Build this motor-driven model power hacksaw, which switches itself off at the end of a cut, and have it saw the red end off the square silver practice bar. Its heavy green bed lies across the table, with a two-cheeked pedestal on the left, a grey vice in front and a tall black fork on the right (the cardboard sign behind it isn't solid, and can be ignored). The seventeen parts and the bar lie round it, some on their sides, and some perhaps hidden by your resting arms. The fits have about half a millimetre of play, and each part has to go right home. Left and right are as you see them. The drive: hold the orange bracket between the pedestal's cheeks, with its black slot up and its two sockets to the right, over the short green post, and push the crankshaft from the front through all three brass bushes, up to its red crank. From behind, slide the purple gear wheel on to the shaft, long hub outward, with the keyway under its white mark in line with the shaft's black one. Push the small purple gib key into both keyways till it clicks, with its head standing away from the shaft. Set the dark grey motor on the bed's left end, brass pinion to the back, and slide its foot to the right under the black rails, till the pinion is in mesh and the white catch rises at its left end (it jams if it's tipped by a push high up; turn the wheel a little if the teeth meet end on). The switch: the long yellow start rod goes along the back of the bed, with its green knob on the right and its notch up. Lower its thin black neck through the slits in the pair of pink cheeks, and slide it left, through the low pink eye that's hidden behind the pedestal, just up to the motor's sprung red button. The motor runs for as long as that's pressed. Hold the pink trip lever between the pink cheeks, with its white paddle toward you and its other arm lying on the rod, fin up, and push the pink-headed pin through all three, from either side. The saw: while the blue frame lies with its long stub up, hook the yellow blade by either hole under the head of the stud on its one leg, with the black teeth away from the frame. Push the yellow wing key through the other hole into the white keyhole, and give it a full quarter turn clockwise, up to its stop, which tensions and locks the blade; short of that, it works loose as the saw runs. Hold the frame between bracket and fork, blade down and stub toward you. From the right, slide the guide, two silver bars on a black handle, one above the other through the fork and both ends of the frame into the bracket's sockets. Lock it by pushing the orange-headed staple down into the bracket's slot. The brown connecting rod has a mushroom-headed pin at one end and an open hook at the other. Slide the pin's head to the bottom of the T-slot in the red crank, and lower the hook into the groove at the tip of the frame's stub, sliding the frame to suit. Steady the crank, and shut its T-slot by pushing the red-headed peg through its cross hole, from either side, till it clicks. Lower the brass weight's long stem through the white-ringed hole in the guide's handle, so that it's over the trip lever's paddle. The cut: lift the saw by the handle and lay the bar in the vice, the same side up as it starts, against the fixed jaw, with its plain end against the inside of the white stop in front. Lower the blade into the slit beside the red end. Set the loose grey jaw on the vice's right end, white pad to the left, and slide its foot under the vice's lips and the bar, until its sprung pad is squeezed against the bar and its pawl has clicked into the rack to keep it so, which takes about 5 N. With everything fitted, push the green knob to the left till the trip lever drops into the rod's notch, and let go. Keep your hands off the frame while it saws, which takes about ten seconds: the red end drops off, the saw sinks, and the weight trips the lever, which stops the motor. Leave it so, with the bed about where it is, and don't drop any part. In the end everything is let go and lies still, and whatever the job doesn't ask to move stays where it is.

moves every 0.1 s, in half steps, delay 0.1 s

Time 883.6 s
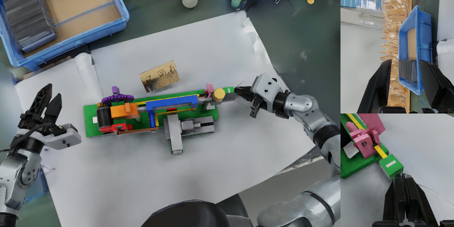C580 R538702302423552538546504589000e579647251 L435661292523526594511595471036e429630207

R500494506
R500494506
R500494506
R500494506
R500494506
R500494506
R500494506
R500494506
R500494506
R500494506
R501496504
R499498504
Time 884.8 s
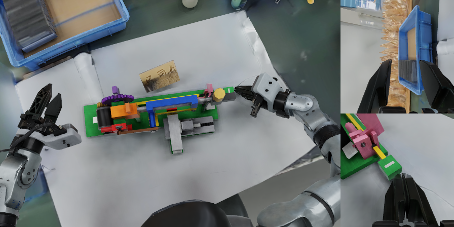C580 R538701303423551538546503589000e579647251 L435661292523526594511595471036e429630207

hold
hold
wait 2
R502498499501502498500
R507496498500504494500
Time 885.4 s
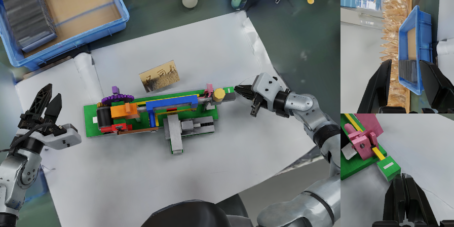C580 R538701303423551539546503589000e579646251 L435661292523526594511595471036e429630207

R505498497
R504506495
R499508496498498501500
R499508498497496503500
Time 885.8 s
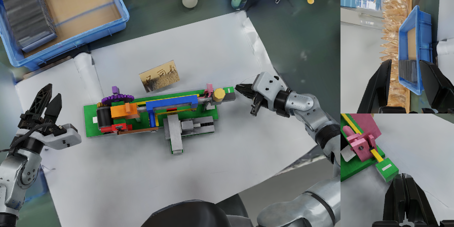C580 R538700303425552540548502588000e579645251 L435661292523526594511595471036e429630207

R499506498
hold
hold
hold
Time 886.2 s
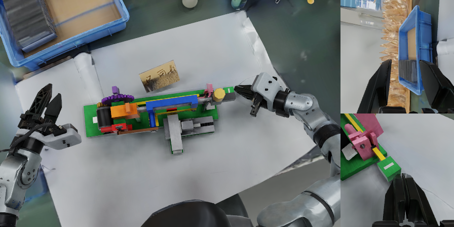C580 R538701303423552538546503589000e579646251 L435661292523526594511595471036e429630207

R504500499501502498500
R507498498501504496500
R507500498
R506504495
R506506495
R501506496498498499500
